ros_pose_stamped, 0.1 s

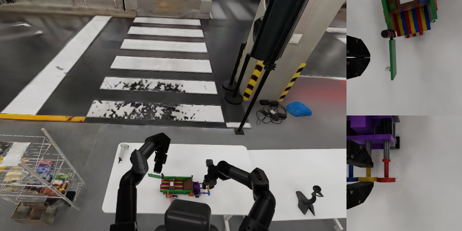R 427 -235 68, 0 -2 -100, -3 -100 2, 26. L 534 138 191, 4 17 -98, 21 96 18, 0. Camera -95 78 1398, 69 -4 -72, -2 -100 3
right_pose: {position: {x: 0.4274, y: -0.2353, z: 0.0681}, orientation: {x: 1.000, y: -0.016, z: -0.001, w: 0.010}}
right_gripper: {position: 0.0255}
left_pose: {position: {x: 0.5342, y: 0.1377, z: 0.1908}, orientation: {x: 0.105, y: 0.990, z: 0.089, w: 0.008}}
left_gripper: {position: 0.0000}

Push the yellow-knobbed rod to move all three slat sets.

right_pose: {position: {x: 0.4271, y: -0.2243, z: 0.0701}, orientation: {x: 1.000, y: -0.014, z: -0.001, w: 0.000}}
right_gripper: {position: 0.0241}
left_pose: {position: {x: 0.5340, y: 0.1373, z: 0.1908}, orientation: {x: 0.105, y: 0.990, z: 0.088, w: 0.008}}
